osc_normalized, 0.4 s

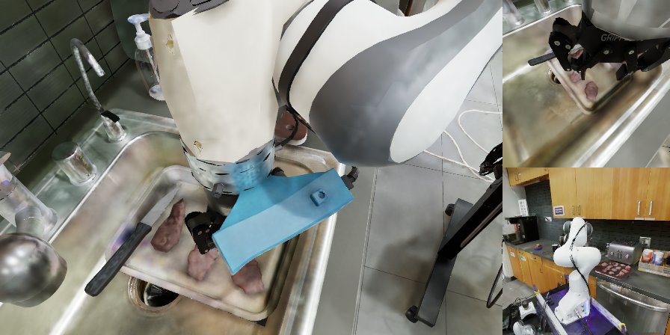R 397 644 5, -1 1 -100, -43 -90 0, 75. Camera 252 797 422, 39 -49 -78, -83 -56 -7

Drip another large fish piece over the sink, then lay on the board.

[-0.004, 0.024, -0.066, 0.005, 0.005, -0.034, -0.70]
